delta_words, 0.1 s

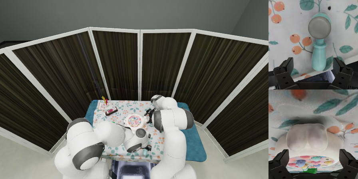R 95 1072 602, -69 71 -16, 20 -2 -98, 85. L 56 1068 314, 10 99 0, 93 -9 -36, 69. Camera 1139, -2 72 70, 100 3 0

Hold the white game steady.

R left 2 down 23 away 10 tipaway 1 L right 11 down 24 near 10 tipnear 3 ccw 1 tipright 1 close 3
